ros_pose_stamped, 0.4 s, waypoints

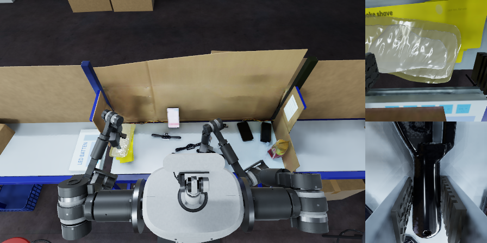R 442 -104 16, 0 0 -100, -97 26 0, 22. L 474 426 114, -2 1 -100, -100 1 2, 80. Camera -171 21 1281, 56 1 -83, -1 -100 -2
right_pose: {position: {x: 0.4416, y: -0.1038, z: 0.0164}, orientation: {x: -0.609, y: 0.793, z: -0.002, w: 0.000}}
right_gripper: {position: 0.0225}
left_pose: {position: {x: 0.4744, y: 0.4258, z: 0.1144}, orientation: {x: 0.702, y: -0.712, z: -0.009, w: 0.003}}
left_gripper: {position: 0.0800}

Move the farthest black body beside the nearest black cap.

right_pose: {position: {x: 0.4413, y: -0.1047, z: 0.0152}, orientation: {x: -0.608, y: 0.794, z: -0.002, w: -0.003}}
right_gripper: {position: 0.0000}
left_pose: {position: {x: 0.4742, y: 0.4258, z: 0.1141}, orientation: {x: 0.702, y: -0.712, z: -0.008, w: 0.003}}
